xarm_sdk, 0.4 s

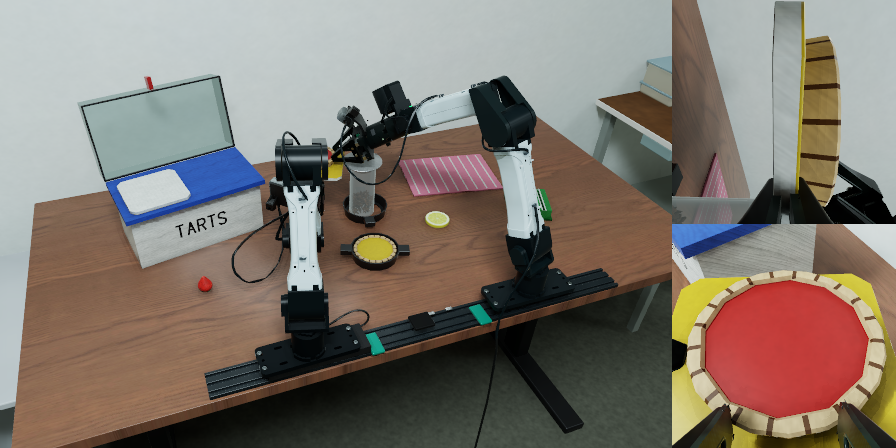R 460 28 180, 36 80 -48, 91 -41 -1, 47. L 416 106 149, 91 -41 0, 0 0 100, 8. Camera -728 453 922, 75 -27 -61, -33 -94 0
right.set_servo_cartesian([459.6, 28.3, 180.0, -178.9, -61.5, 64.7])
right.set_gripper_position(441)
left.set_servo_cartesian([416.3, 105.6, 148.9, 90.1, 0.1, 66.1])
left.set_gripper_position(71)

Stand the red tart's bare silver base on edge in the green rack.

right.set_servo_cartesian([436.2, -11.4, 238.6, -143.4, -59.4, 16.2])
right.set_gripper_position(378)
left.set_gripper_position(0)
